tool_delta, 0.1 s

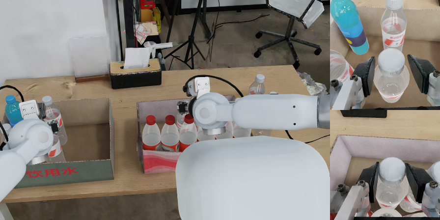R 71 767 865, -15 61 77, 98 0 19, 33. L -382 773 767, -23 62 75, 95 0 30, 42. Camera 986, 0 67 74, 100 0 0

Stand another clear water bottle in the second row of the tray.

R497502502500499500520 L501499501500500500458
